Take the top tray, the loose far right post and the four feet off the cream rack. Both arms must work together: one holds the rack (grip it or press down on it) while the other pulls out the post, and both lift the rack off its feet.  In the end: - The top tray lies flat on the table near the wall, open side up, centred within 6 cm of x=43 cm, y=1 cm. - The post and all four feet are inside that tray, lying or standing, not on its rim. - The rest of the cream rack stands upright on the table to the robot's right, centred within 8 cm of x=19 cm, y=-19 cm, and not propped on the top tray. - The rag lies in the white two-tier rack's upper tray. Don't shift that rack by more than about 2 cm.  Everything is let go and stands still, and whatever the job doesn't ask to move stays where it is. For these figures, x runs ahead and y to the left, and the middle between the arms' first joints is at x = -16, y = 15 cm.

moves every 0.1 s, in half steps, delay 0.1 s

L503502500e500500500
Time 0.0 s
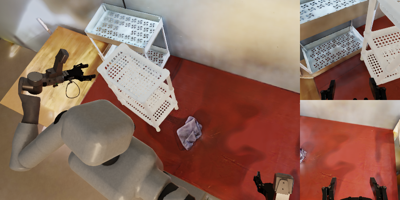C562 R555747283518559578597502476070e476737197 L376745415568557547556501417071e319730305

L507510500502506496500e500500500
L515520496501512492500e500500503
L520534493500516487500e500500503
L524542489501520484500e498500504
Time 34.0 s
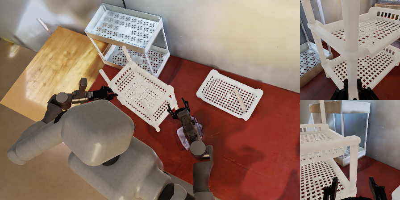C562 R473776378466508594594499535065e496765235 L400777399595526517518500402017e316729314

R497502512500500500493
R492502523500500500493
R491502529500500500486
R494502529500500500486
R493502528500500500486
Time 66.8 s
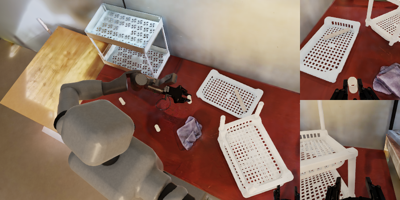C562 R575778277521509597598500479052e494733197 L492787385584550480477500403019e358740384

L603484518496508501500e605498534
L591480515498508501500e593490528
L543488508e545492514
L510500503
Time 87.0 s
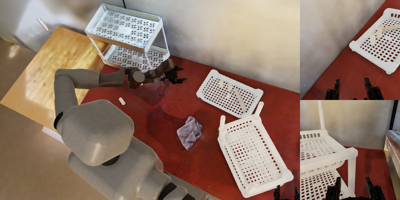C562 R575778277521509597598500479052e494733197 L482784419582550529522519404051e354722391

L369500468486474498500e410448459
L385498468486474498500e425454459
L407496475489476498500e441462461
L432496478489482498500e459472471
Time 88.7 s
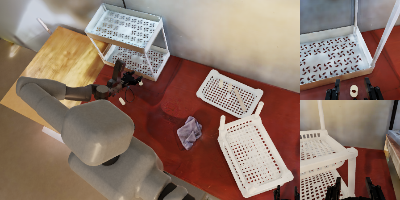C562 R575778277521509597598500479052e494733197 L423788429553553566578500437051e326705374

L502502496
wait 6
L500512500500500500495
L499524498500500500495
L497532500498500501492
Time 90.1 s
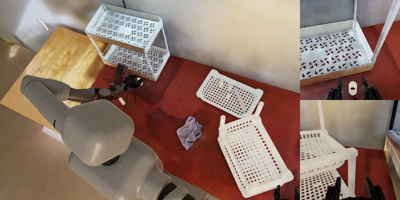C562 R575778277521509597598500479052e494733197 L424795428554553566578499437038e329708377

L497530500498500501492
L500518500500500500492
L499508498500500500492
L498502501500500500492
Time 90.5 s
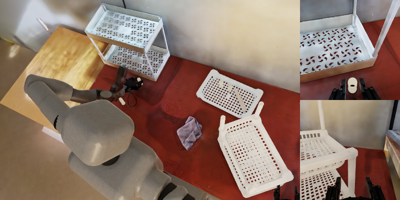C562 R575778277521509597598500479052e494733197 L424800428554553566578499437027e331710379

L497500502501500502492
L497500502501500502492
L498502501500500500492
L498502501500500500495
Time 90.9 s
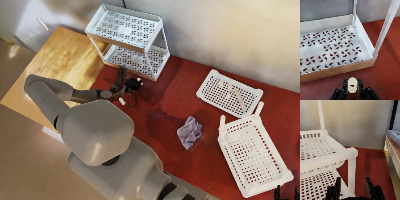C562 R575778277521509597598500479052e494733197 L424800428554553566578500437020e331710379

L498490501500500500495
L498476501500500500506
L500468503
L501464504
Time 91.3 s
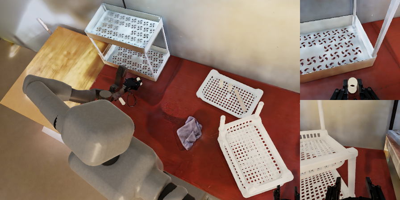C562 R575778277521509597598500479052e494733197 L423798427554553565577500437020e330709378

L501466504
L501466504
L501466504
L501468504
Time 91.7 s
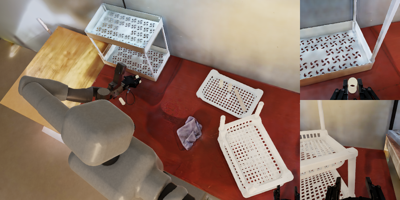C562 R575778277521509597598500479052e494733197 L423792427554553565577500437020e327706375

L501480504
L502492503
L501496502
L500496503
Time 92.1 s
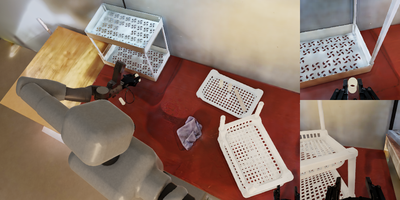C562 R575778277521509597598500479052e494733197 L423789428554553566577500437020e327706375

L500498503
L501498504
L501498504
L500498503
L500498503
L500498503
L500498503
L500498503
L500498503
L522498496501506502500e508506507
L579496472504520505500e529524529
L644488439510538507500e554548550
L682476413515548504500e574566557
L682466403517544500500e581572549
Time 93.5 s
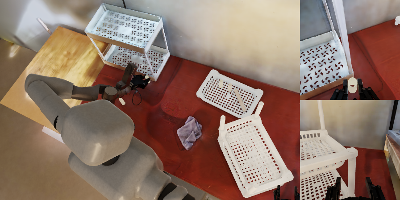C562 R575778277521509597598500479052e494733197 L442787420563552558564507424020e333711380

L651462411515534496500e576566536
L598470437509522496500e551544519
L540486473503508498500e520518507
L507498492
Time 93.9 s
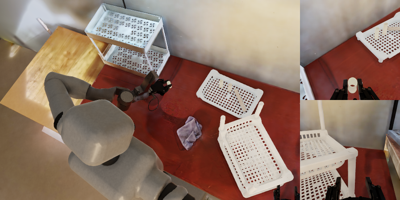C562 R575778277521509597598500479052e494733197 L468781406575546548548514413020e346722387

hold
hold
hold
L512502499500504500500e507504502
L543504501503510500500e526518508
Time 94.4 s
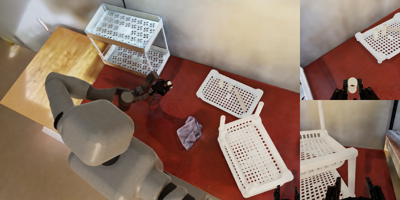C562 R575778277521509597598500479052e494733197 L469780405575546548547514413020e347723387

L584504505507516500500e554538512
L619506506508520497500e578556512
L642508504505520496500e596568506
L654510500500518497500e614574496
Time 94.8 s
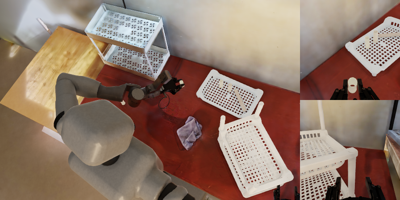C562 R575778277521509597598500479052e494733197 L487782406581544540536518408020e358731389

L656514492496516498500e621574482
L647520483488512501500e623570468
L633530474481508504500e619562456
L614534466479506505500e608552450
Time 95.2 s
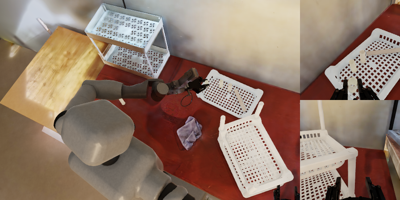C562 R575778277521509597598500479052e494733197 L518785403584546528525514404020e381745385

L587538460478506507500e589538449
L561534462479504505500e565526457
L535522477485502504500e540514473
L514510489494500502500e516506488
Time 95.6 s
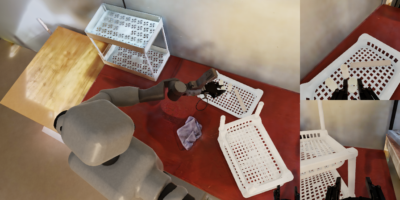C562 R575778277521509597598500479052e494733197 L534792395583552518520501402020e398752377

hold
hold
hold
hold
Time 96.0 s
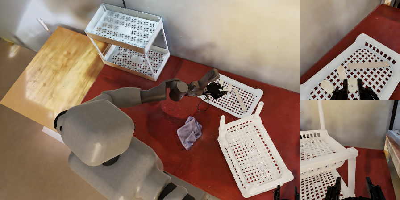C562 R575778277521509597598500479052e494733197 L535793394583553517520500402020e400752375

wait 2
L498504501
L498508501
L500512500
L500512497
L499510496
L500508497
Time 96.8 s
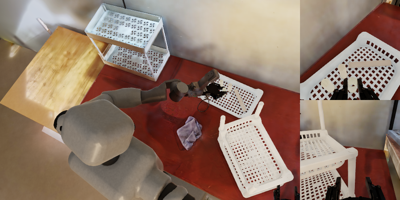C562 R575778277521509597598500479052e494733197 L535794395583553518521500402020e400753375

L500510497
L500510497
L501508494
L501508494
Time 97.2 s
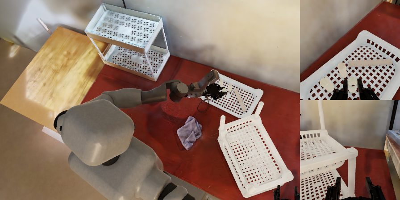C562 R575778277521509597598500479052e494733197 L535796395583553518521500402020e400753375

L501508494
L500510497
L500508497
L500508497
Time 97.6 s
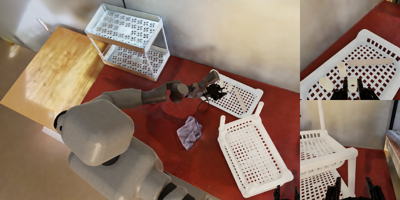C562 R575778277521509597598500479052e494733197 L535797395583553518521500402020e400753374

L500508497
L499506496
L499504496
L502502496
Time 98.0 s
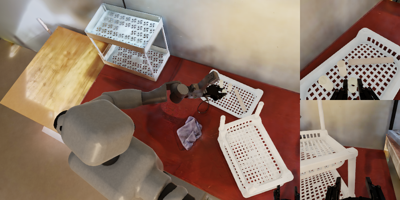C562 R575778277521509597598500479052e494733197 L535798395583553518521500402020e400753374

hold
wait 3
L499498498500500500532
L499496498500500500532
L500484500500500500523
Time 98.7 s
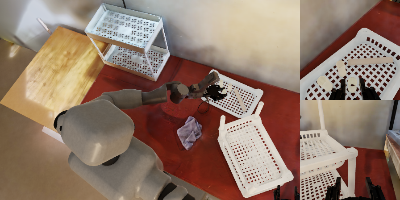C562 R575778277521509597598500479052e494733197 L535798394583553517520500402037e400753374

L498474501500500500506
L499464506
L500462507
L500464507
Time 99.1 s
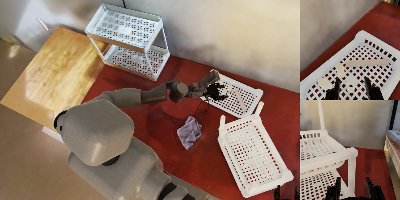C562 R575778277521509597598500479052e494733197 L535794394583554517520500402051e400753375

L501464504
L501468504
L499480506
L500490507
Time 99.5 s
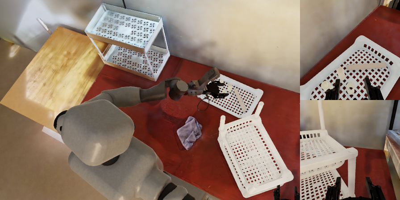C562 R575778277521509597598500479052e494733197 L535789394583553517520500402051e399752376

L499496506
L499496506
L499498506
L499498506
L499496506
L500496503
L500496503
L500496503
L500496503
L500496503
L500498503
hold
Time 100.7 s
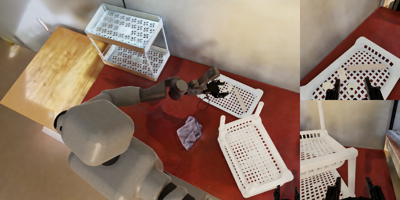C562 R575778277521509597598500479052e494733197 L535788394583553517520500402051e399752376

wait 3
L500498500499500498500e499502498
L500494493494500495500e494508492
L500488483488502491500e488518484
L498482477485502486500e484528475
L495476476480502480500e477534465
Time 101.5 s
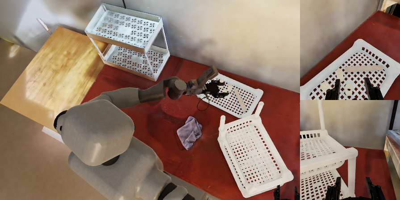C562 R575778277521509597598500479052e494733197 L535786392585550514519494402051e398754374

L491470477476502478500e471540457
L477466489477498475500e466544448
L465462503477496472500e458546439
L447466519477494472500e452544431
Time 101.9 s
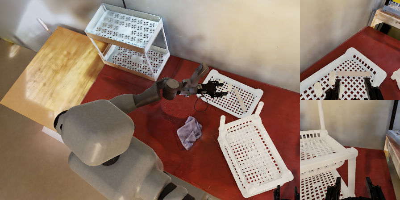C562 R575778277521509597598500479052e494733197 L532779390593537507516476404051e391762365

L427470536480490473500e447542425
L406480552485486474500e441536417
L385492560489482478500e436530410
L363506567493480483500e434522404
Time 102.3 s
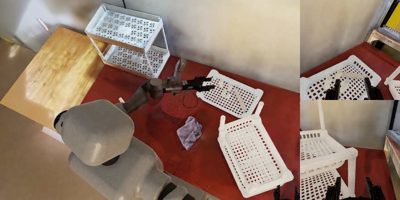C562 R575778277521509597598500479052e494733197 L516773398598519510516463409051e381769350

L343516564499478488500e432514401
L325528560504478495500e429504401
L313536546507480502500e430492402
L306542534511482512500e431484404
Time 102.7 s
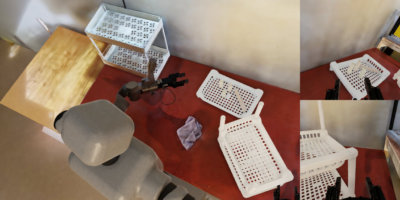C562 R575778277521509597598500479052e494733197 L484776410597512523526462411051e367771331

L304542518513484518500e434474407
L307540501513488525500e436466410
L316538487513492530500e441460417
L328532476511494532500e447454422
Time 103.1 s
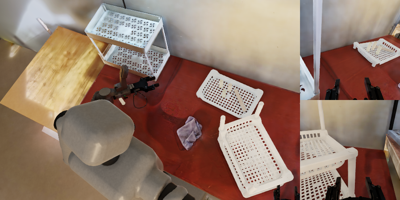C562 R575778277521509597598500479052e494733197 L446784412592522533538476410051e354766314

L342528468509496536500e453452430
L355522463506500535500e459452438
L374514461505502534500e465454449
L394512464504502529500e472458459
